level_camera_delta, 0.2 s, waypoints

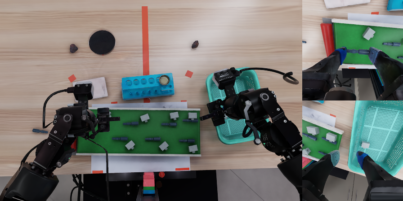R 195 753 98, -15 99 6, 94 13 32, 36. L -150 769 71, 4 100 8, 100 -5 6, 45. Camera 856, 1 99 17, 100 -1 0

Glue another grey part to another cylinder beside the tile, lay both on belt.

R532514501496508498501 L508508499492502504489
